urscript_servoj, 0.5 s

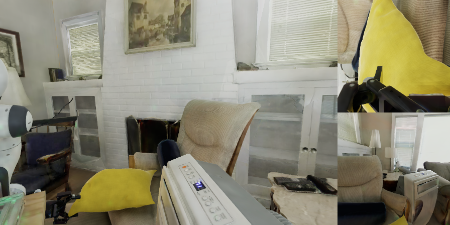R joints 86 97 5 -68 -89 97 76, 248 487 -56, 98 -7 -20, -20 1 -98, 88. Camera 204 -437 532, 52 84 -14, 85 -53 -1
servoj([1.5076, 1.6968, 0.0876, -1.1806, -1.5539, 1.6887, 1.3241])
rq_move(1)

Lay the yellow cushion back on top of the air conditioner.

servoj([1.5701, 1.6988, 0.0333, -1.1703, -1.5452, 1.5301, 1.3260])
rq_move(0)
